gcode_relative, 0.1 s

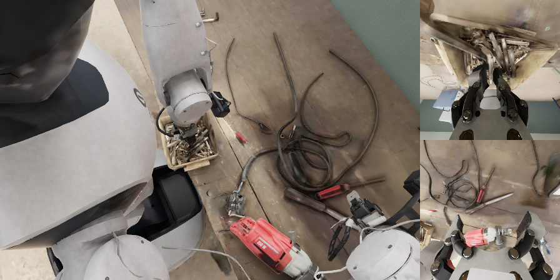R 460 -348 220, 55 14 -82, 26 -97 1, 120. L 197 32 52, -7 1 -100, 3 -100 -1, 9. Camera 145 -233 775, 14 30 -94, 91 -42 0

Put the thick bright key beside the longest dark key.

T2 G91 G1 X0.0 Y0.0 Z0.0 A0.0 B0.0 C0.0 S0.0
